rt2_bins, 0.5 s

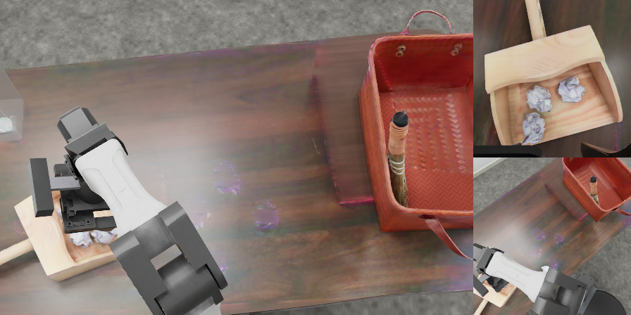R 332 95 68, 4 44 -90, 99 -15 -3, 74. Camera -55 8 1050, 36 -16 -92, -41 -91 0

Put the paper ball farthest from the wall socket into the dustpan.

0 84 98 129 114 132 81 1
